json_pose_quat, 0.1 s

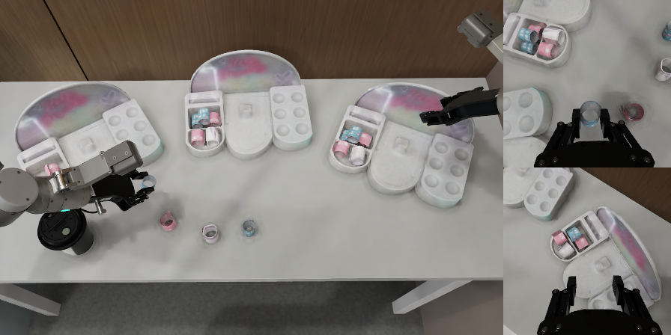R 547 -348 229, 47 33 -82, 57 -82 -1, 45. L 474 186 101, 43 -55 -72, -89 -39 -23, 25. Camera 122 -23 833, 46 0 -89, -1 -100 -1
{"right": {"position": [0.547, -0.348, 0.229], "rotation": [0.092, -0.911, -0.283, -0.285], "gripper": 0.045}, "left": {"position": [0.474, 0.186, 0.101], "rotation": [0.105, 0.751, -0.544, 0.359], "gripper": 0.025}}

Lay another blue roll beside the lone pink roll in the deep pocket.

{"right": {"gripper": 0.046}, "left": {"position": [0.493, 0.248, 0.107], "rotation": [0.048, 0.676, -0.679, 0.282], "gripper": 0.014}}
